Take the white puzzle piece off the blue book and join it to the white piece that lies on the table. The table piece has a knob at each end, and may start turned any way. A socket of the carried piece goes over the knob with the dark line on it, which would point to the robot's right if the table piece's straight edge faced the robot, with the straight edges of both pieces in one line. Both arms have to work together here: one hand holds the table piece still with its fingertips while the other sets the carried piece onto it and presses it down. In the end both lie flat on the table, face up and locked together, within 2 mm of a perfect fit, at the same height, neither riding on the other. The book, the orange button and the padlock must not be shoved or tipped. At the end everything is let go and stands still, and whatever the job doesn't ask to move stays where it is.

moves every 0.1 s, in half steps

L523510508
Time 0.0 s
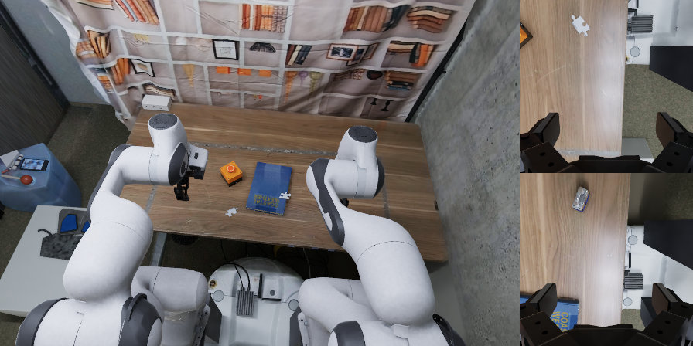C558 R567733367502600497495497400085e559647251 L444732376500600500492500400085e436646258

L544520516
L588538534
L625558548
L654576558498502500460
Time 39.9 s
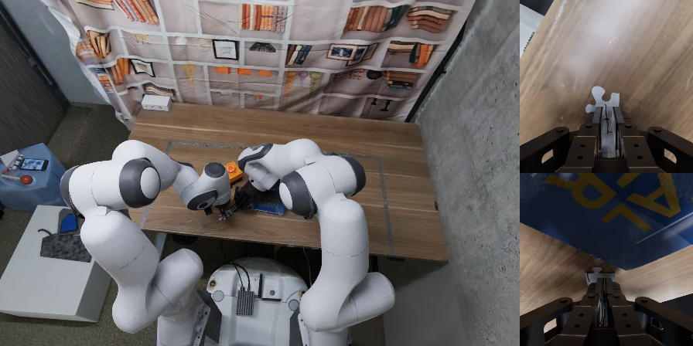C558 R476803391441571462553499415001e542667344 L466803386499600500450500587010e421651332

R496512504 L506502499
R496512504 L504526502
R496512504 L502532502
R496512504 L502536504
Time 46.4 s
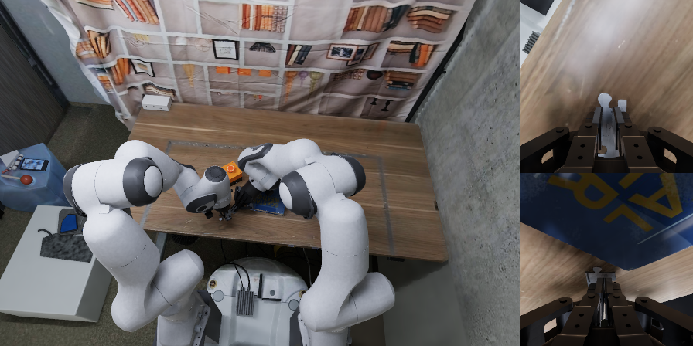C558 R476803391441571463553499415001e542667344 L466805384499600501449499586010e422651333

R498512502 L506504501
R498512502 L500500500500500500500
R498512502
R498512502
R498512502
R498512502
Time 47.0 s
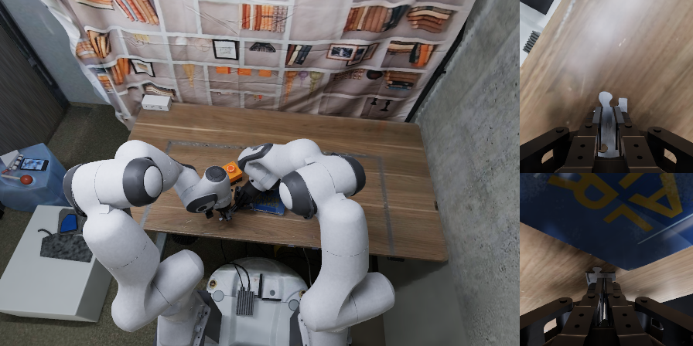C558 R476803391441571463553499415001e542667344 L466804384499600501449499586010e422651333

R498512502
R498512502
R498512502
R498512502
R498512502
R498512502
R498512502
R498512502
R498512502 L500504498
R498512502 L500504500
R498512502 L500504500
R498512502
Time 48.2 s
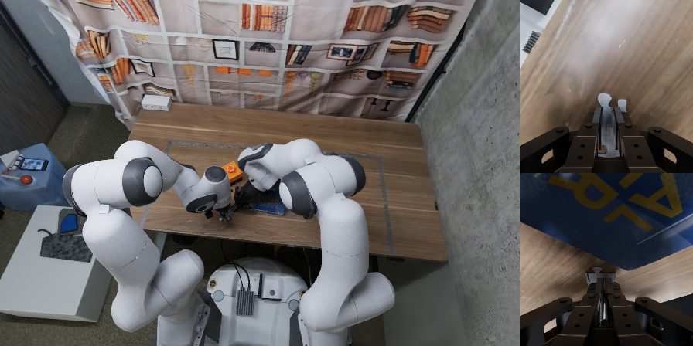C558 R476803391441571463553499415001e542667344 L466805384499600501449499586010e422651333

R498512502
R498512502
R498512502
R498512502
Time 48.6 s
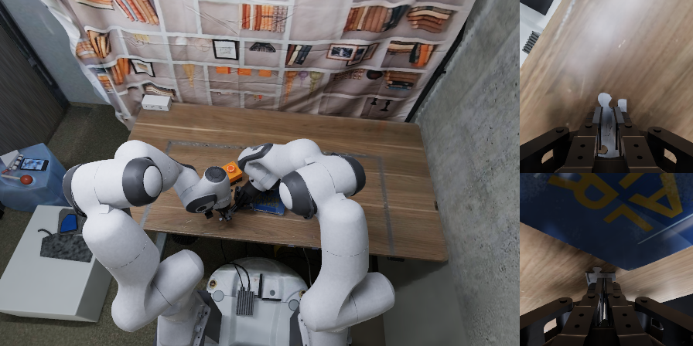C558 R476803391441571463553499415001e542667344 L466805384499600501449499586010e422651333

R498512502 L500526500
R498512502 L500526500
R498512502 L500520498
R498512502 L500514498
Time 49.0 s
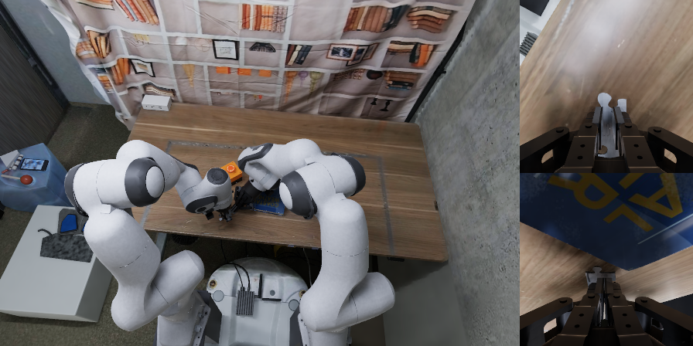C558 R476803391441571463553499415001e542667344 L466805384497600503450496586010e423651333

R498512502 L500508496496498496500
R498512502 L500502496496498496500
R498512502 L500496496496498496500
R498512502 L499490494496498496500
R498512502 L499490494
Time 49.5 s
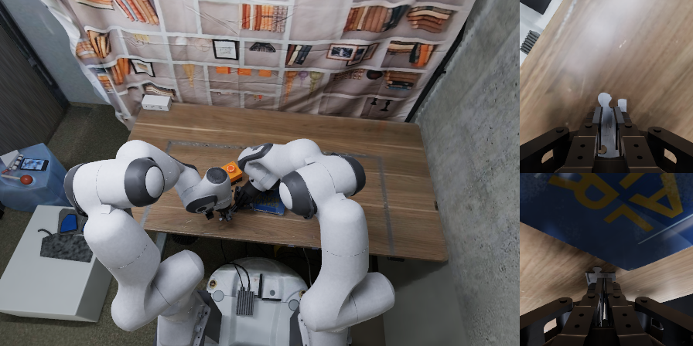C558 R476803391441571463553499415001e542667344 L466804384498600502448497585010e423651333

R498512502 L499492494
R498512502 L500496496
R498512502 L500500496
R498512502 L500500500500500500500
R498512502 L500500500
R498512502
R498512502
R498512502
R498512502
R498512502
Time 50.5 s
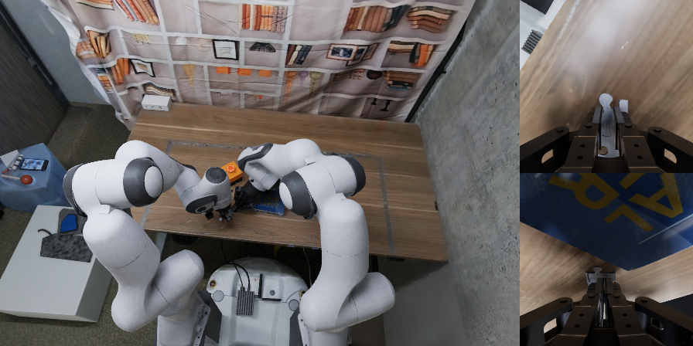C558 R476803391441571463553499415001e542667344 L466805384498600501447498585010e423651333

R498512502
R498512502
R498512502
R498512502
R498512502
R498512502 L500496500
R498512502 L500494498
R498512502 L500490498
R498512502 L500488498
R498512502 L500484498
R498512502 L500482498
R498512502 L500482502502502500534
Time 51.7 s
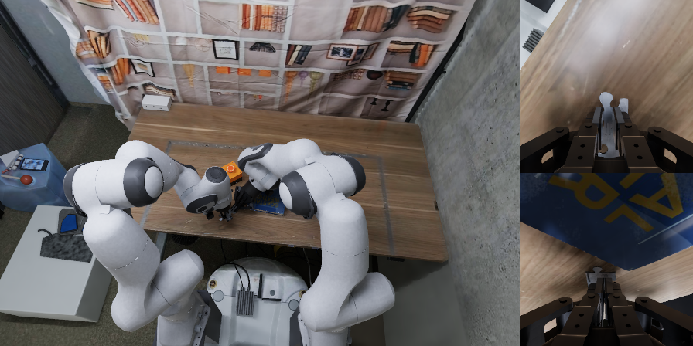C558 R476803391441571463553499415001e542667344 L466804384499600501446498584012e423651333

R498512502 L499482506502504500534
R498512502 L497482508502506500530
R498512502 L495482513502506500522
R498512502 L495482515504506500513
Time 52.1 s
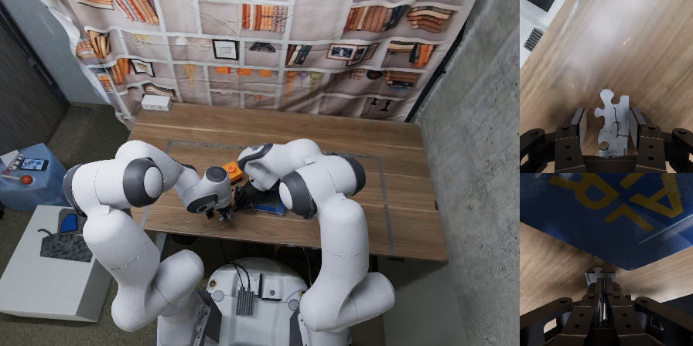C558 R476803391441571463553499415001e542667344 L467804384499600501447499585042e423651333

R498512502 L498482518504508500505
R498512502 L498482516504506500500
R498512502 L499484514504506500500
R498512502 L499484510
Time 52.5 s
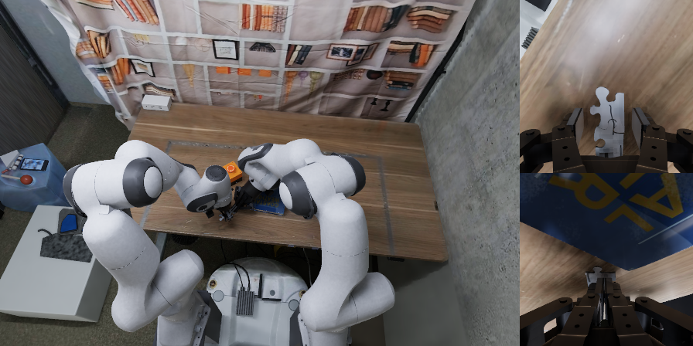C558 R476803391441571463553499415001e542667344 L467804385499600502448498585044e423651332

R498512502 L499484508
R498512502 L499484508
R498512502 L499484508
R498512502 L497486506
R498512502 L496490504
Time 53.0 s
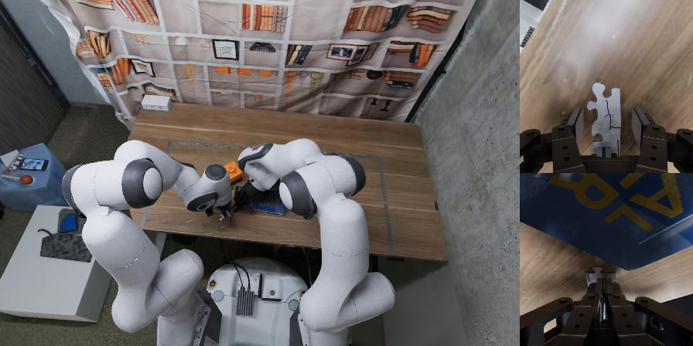C558 R476803391441571463553499415001e542667344 L467802386500600502449498586044e423650332

R498512502 L496494500
R498512502 L498498496
R498512502 L499502494
R498512502 L501502492
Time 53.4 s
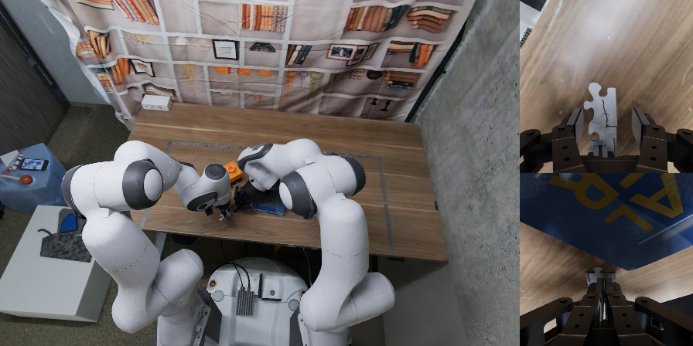C558 R476803391441571463553499415001e542667344 L466801387499600503450497586044e423650331

R498512502 L501502494
R498512502
R498512502
R498512502
R498512502
R498512502 L500496502
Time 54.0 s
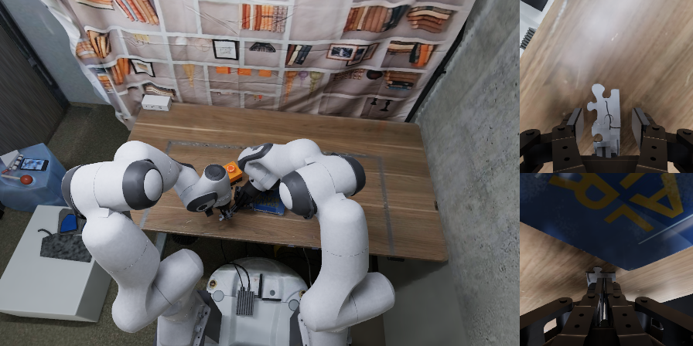C558 R476803391441571463553499415001e542667344 L466802386500600503449497586044e423650330

R498512502 L500490500
R498512502 L500486500
R498512502 L498484498
R496504500 L496480496
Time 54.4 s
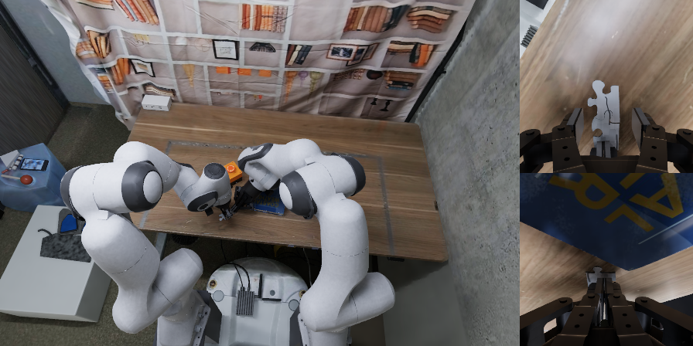C558 R476803391441571463553499415001e542667344 L467800386500600503449498586044e424649328

R494498501 L496474496
R494494499 L493468495
R492488499 L491464495
R492480499 L485456493e507476443
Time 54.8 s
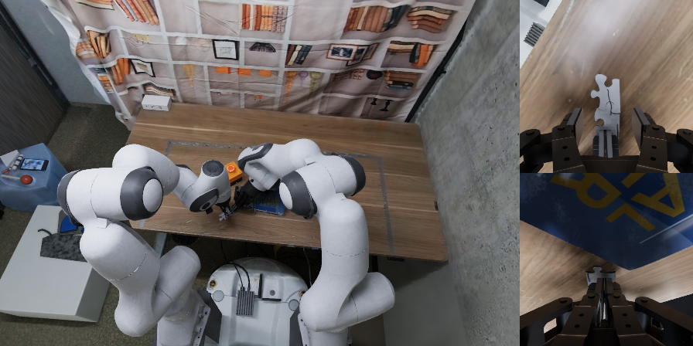C558 R476802391441571463553500415001e542667344 L468795386502600503449498586044e425646323

R492470497 L483450492e492478438
R500462500 L481448490499502506540
R508454503 L481446492496502504540
R519444506 L485452495496500502537e420506461
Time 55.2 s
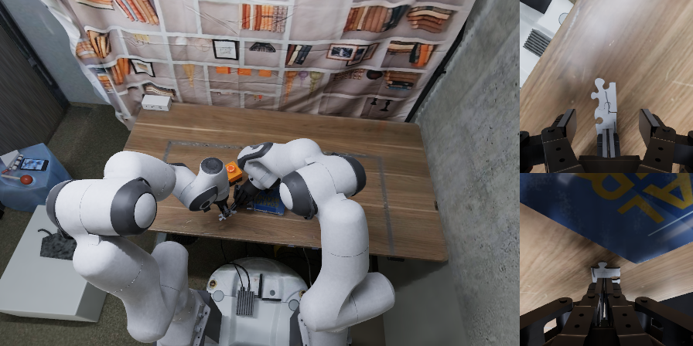C558 R476801392440571463553501415001e542666344 L465789385499600504449496586056e425643315

R529438507 L494458497496500498528e409514473
R535434507496500498540 L504466500498500496520
R541434504494498499540 L508474503499498494512
R536440499494498497540 L509480505
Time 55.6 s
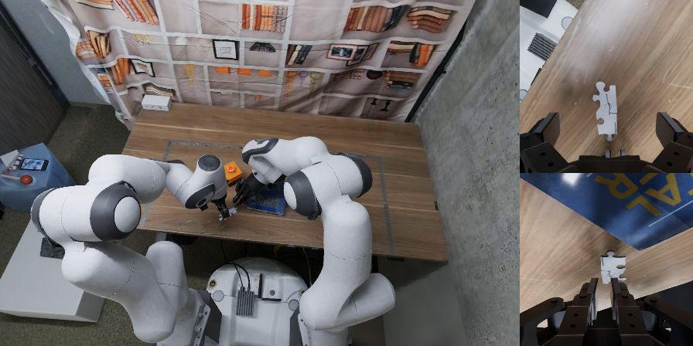C558 R479795397438571465552503415017e545664342 L464785384500600503450497587085e417644312

R531448493494498497540 L507484505e446518503
R523460488493498495540 L504486504e454516502
R516470482493498495540 L505488506
R512478479493498495540 L505488508
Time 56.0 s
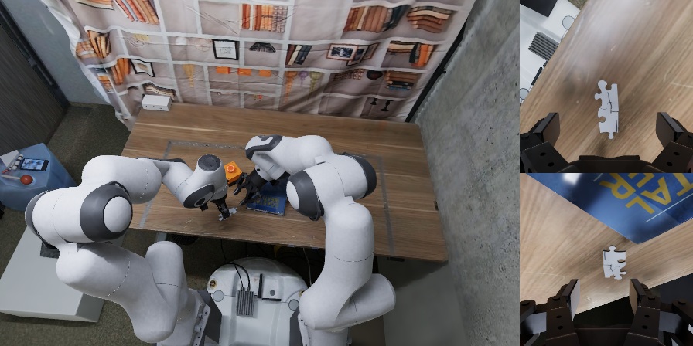C558 R481791398438571465551503414050e546662341 L465784384500600503450497586085e413645312

R512480477493496495539 L503492508
R512480477493496495531 L501496506
R512480477493496495523
R510480483496498496515
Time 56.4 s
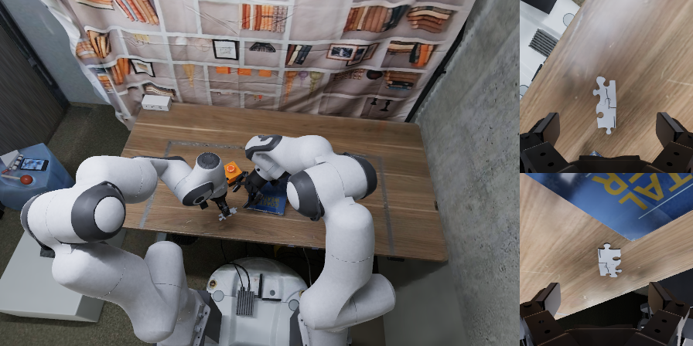C558 R481790397439570463553501415082e546661340 L465783385501600503449498586085e410646311

R509484487498500496506
R505490491
R503498494
R500502496
